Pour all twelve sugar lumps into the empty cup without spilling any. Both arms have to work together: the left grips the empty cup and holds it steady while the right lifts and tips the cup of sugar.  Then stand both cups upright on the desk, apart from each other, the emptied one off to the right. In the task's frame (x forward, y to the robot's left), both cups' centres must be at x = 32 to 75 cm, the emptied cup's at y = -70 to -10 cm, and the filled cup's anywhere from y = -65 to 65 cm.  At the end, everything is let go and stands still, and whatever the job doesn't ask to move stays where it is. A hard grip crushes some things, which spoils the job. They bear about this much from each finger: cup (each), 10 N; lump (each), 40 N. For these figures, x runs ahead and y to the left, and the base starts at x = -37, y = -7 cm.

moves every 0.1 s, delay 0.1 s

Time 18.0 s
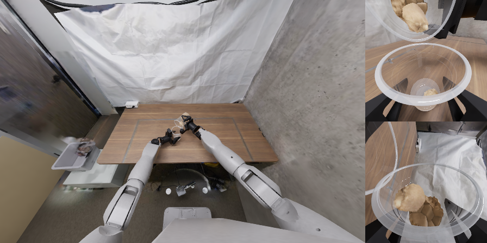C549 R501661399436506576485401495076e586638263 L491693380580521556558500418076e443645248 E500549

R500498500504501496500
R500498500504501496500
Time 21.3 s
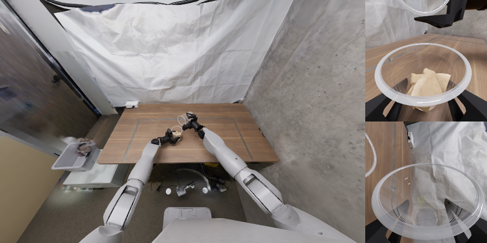C549 R512659402444507582518404520076e586641257 L491694380580521556558500418076e443645248 E500549

R534521495476504528500
R536522494477505527500
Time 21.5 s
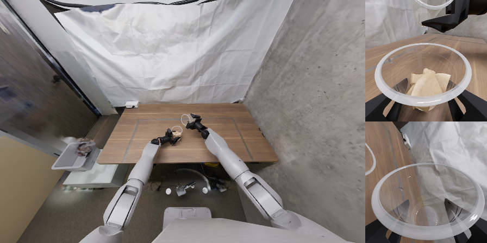C549 R520662402445510583537414535076e585643254 L491694380580521556558500418076e443645248 E500549

R535525492477505527500
R535527492476505528500
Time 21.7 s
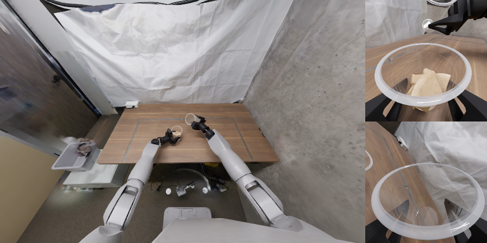C549 R528666401446513583554430546076e584644251 L491694380580521556558500418076e443645248 E500549

R534530493476505528500
R534531494476505528500
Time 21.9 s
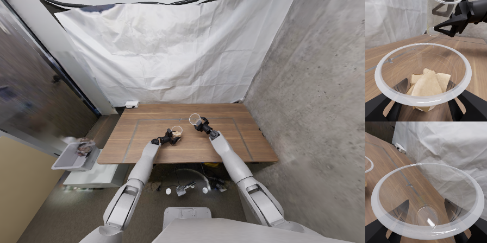C549 R535669400445515582568451554076e583645249 L491694380580521556558500418076e443645248 E500549

R531535493476505528500
R529536493476505528500
